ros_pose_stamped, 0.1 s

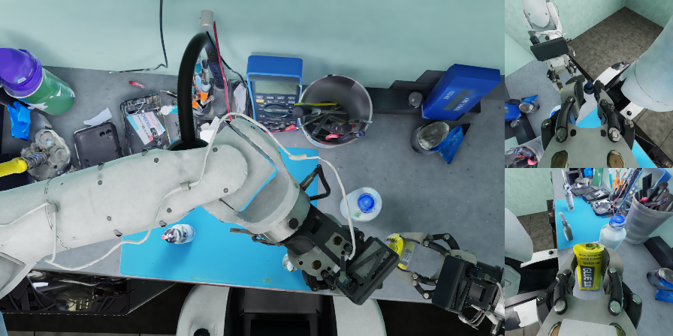R 243 -182 127, 33 88 -33, 94 -34 3, 45. L 205 -108 249, -58 -67 -47, -76 66 -1, 15. Camera 290 1 890, 11 6 -99, 1 -100 -6
right_pose: {position: {x: 0.2426, y: -0.1818, z: 0.1273}, orientation: {x: -0.662, y: -0.476, z: -0.481, w: 0.322}}
right_gripper: {position: 0.0445}
left_pose: {position: {x: 0.2054, y: -0.1084, z: 0.2490}, orientation: {x: 0.353, y: -0.780, z: 0.218, w: 0.468}}
left_gripper: {position: 0.0154}

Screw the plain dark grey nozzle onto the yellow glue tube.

right_pose: {position: {x: 0.2337, y: -0.1508, z: 0.1389}, orientation: {x: -0.636, y: -0.423, z: -0.543, w: 0.348}}
right_gripper: {position: 0.0000}
left_pose: {position: {x: 0.2303, y: -0.0807, z: 0.2372}, orientation: {x: 0.288, y: -0.815, z: 0.170, w: 0.473}}
left_gripper: {position: 0.0000}
